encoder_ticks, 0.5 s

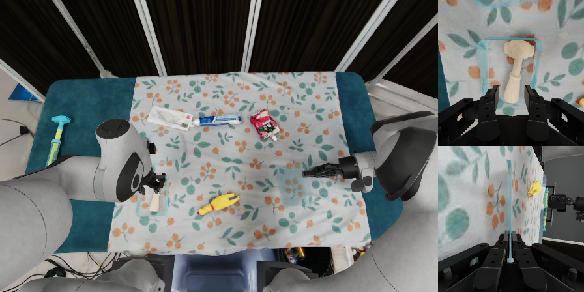R joints -18 38 -18 -121 51 90 56, 381 -318 45, -11 92 -37, -4 37 93, 2. L joints -2 -13 -1 -167 -3 141 -54, 285 229 91, -21 -1 -98, 14 -99 -2, 36. Camera 141 -4 869, 37 1 -93, 5 -100 1
1848,2475,1844,666,2628,3066,2684,2,2027,1895,2032,152,2016,3652,1433,36

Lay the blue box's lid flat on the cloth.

1873,2442,1831,636,2621,3138,2692,16,2003,1984,2059,182,1972,3718,1562,36
